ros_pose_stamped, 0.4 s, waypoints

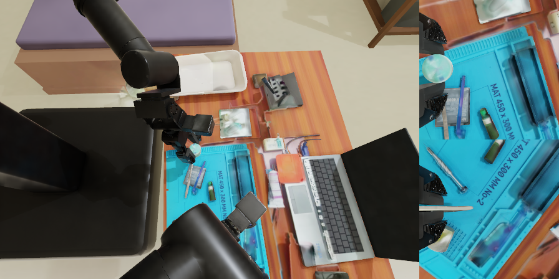R 351 -234 81, 6 0 -100, 63 -78 4, 9. L 294 38 60, 32 -9 -94, -27 -96 0, 39. Camera 335 -202 714, 1 39 -92, 100 -3 0
right_pose: {position: {x: 0.3509, y: -0.2344, z: 0.0806}, orientation: {x: 0.942, y: 0.335, z: 0.027, w: 0.009}}
right_gripper: {position: 0.0085}
left_pose: {position: {x: 0.2937, y: 0.0380, z: 0.0596}, orientation: {x: 0.977, y: -0.132, z: 0.168, w: 0.024}}
left_gripper: {position: 0.0388}

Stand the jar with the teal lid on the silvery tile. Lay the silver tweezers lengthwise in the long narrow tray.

right_pose: {position: {x: 0.4133, y: -0.2333, z: 0.0849}, orientation: {x: 0.828, y: 0.553, z: 0.081, w: 0.051}}
right_gripper: {position: 0.0022}
left_pose: {position: {x: 0.3761, y: 0.1114, z: 0.0567}, orientation: {x: 0.976, y: -0.130, z: 0.170, w: 0.022}}
left_gripper: {position: 0.0252}
